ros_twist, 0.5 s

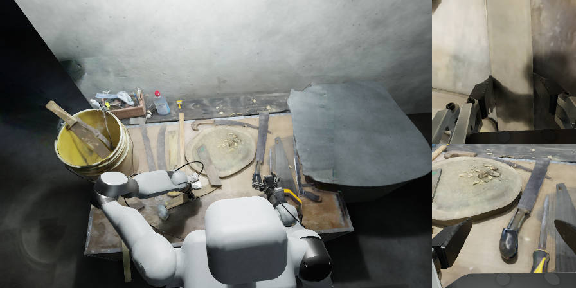R 432 -217 157, 83 10 -55, 14 -99 3, 100. L 400 163 14, 4 -13 -99, -96 -29 0, 51. Camera -45 55 1454, 46 -3 -88, -9 -100 -1

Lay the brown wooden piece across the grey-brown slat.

right_twist: {linear: {x: 0.000, y: 0.000, z: 0.000}, angular: {x: 0.00, y: 0.00, z: 0.00}}
right_gripper: {position: 0.100}
left_twist: {linear: {x: -0.059, y: -0.044, z: 0.052}, angular: {x: 0.00, y: 0.01, z: -0.36}}
left_gripper: {position: 0.033}
